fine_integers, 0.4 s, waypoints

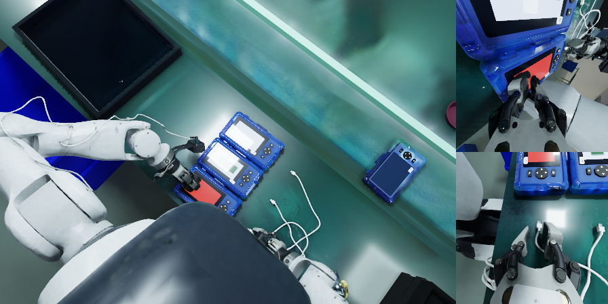R 211 -66 22, -6 82 -57, 100 7 0, 25. L 204 178 35, 5 -72 -69, 4 -69 72, 0. Camera 182 16 1020, 18 16 -97, 67 -75 0
21072,-6586,2182,-15772,-16894,-8173,2479,20402,17829,3484,23331,751,374,0

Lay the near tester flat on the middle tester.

21146,-5787,4996,-17955,-14450,-6894,2782,20106,18454,4855,23494,844,269,0
